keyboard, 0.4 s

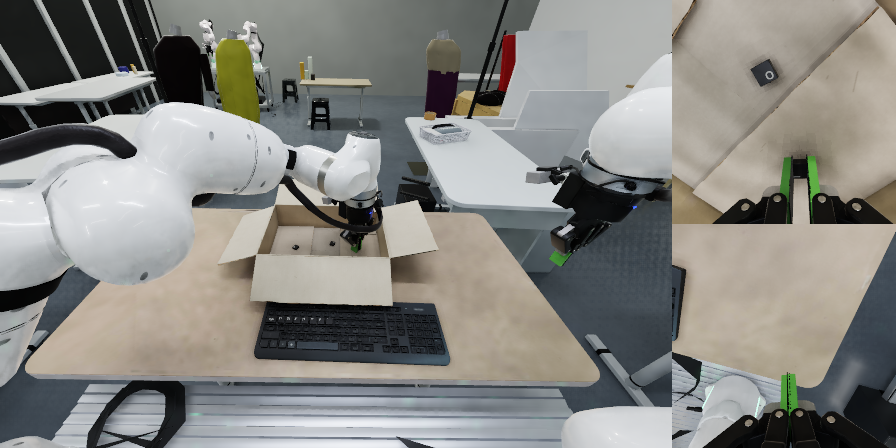R 452 361 366, 0 100 0, 94 0 34, 0. L 71 540 589, 0 100 0, 69 0 73, 14. Camera 574, 1 61 79, 100 -2 0

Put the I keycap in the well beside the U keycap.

L> a4 r52 s20 e14 x14
